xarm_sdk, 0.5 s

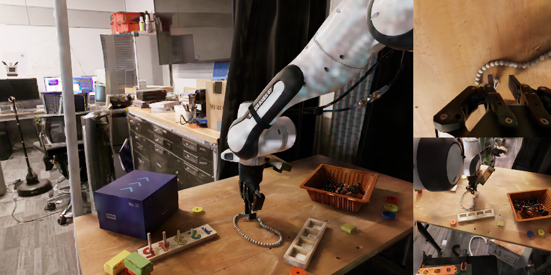R 590 -135 27, -1 0 -100, -88 47 0, 25. Camera 128 478 466, 70 -67 -25, -69 -72 -3
arm.set_servo_cartesian([589.5, -135.3, 27.0, 179.7, -0.3, -118.2])
arm.set_gripper_position(264)

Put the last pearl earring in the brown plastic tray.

arm.set_servo_cartesian([593.6, -135.1, 14.9, 179.9, -0.1, -118.7])
arm.set_gripper_position(262)
